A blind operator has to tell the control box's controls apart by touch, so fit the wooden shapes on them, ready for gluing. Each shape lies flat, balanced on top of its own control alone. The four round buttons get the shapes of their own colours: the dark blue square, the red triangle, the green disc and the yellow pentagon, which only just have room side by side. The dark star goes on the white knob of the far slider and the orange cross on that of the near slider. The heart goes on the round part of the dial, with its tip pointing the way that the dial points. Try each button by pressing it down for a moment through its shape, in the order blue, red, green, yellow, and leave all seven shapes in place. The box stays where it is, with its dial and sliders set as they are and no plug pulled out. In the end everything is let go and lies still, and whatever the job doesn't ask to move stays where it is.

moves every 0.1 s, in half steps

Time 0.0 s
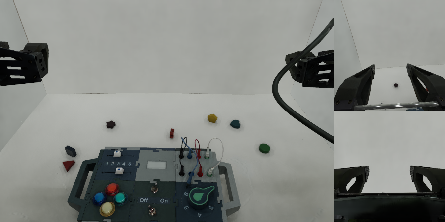C539 R571550362482523596402500481067 L436542354502509600600503498067

L524514495484506495500
L547526490470510492500
L567528487462514492500
L573522488462516496500
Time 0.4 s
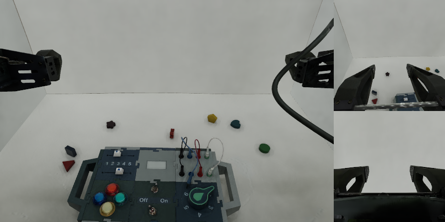C539 R571550362482523596402500481067 L443549352509528595600494492067

L573522488462516504500
L571522488460512502500
L577522488460512502500
L577524486458510502500
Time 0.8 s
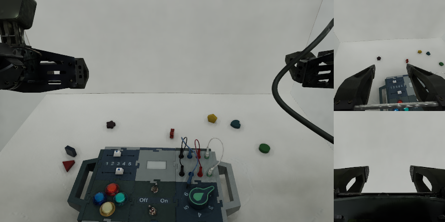C539 R571550362482523596402500481067 L456556349515553583599492487067

L577526486458508504500
L577524486460506506500
L555510489474504505500
L553508491478504507500
